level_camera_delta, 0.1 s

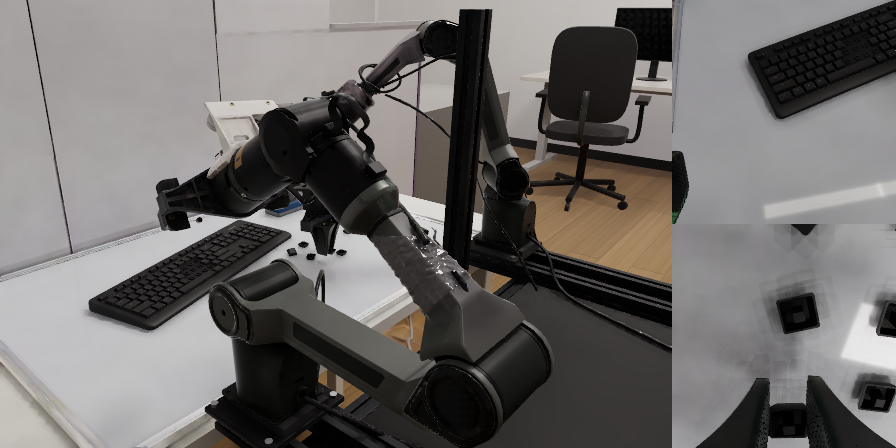R -23 436 1000, 1 100 -1, 40 0 92, 16. L -153 227 631, -56 55 62, 76 5 64, 100. Camera 480, 0 36 93, 100 0 0

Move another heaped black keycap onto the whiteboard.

R503516502501497499494 L500500500500500500500
